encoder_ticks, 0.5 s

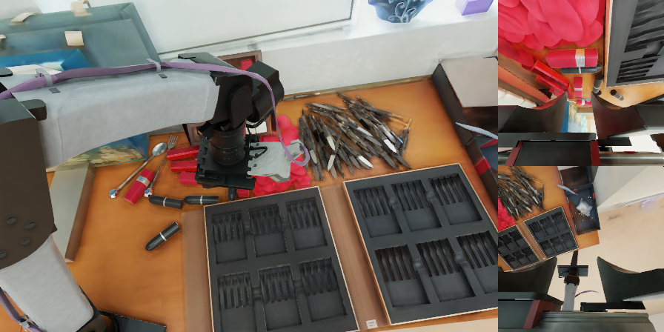R joints -11 86 111 -88 -5 -10, 273 -354 301, 46 -1 -89, 0 -100 1, 87. L joints -30 111 80 -62 -8 54, 307 194 48, 2 14 -99, -99 -10 -4, 50. Camera 56 13 554, 47 19 -86, 21 -97 -10
1926,3026,3308,1045,1995,1939,87,1706,3315,2961,1347,1961,2666,50

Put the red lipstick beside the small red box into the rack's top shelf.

1926,3026,3308,1045,1995,1939,87,1714,3373,2960,1371,1955,2668,33
